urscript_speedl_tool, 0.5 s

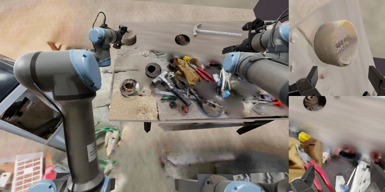R 455 573 579, -10 82 56, 99 2 16, 88. L -133 678 816, 35 63 70, 40 -77 49, 79. Camera 778, -1 88 48, 100 1 0

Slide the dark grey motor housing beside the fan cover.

speedl(in_tool([0.000, 0.000, 0.000, 0.00, 0.00, 0.00]), a=5) # right
rq_move(0) # right
speedl(in_tool([-0.184, -0.033, -0.092, 0.10, -0.37, 1.20]), a=5) # left
rq_move(27) # left
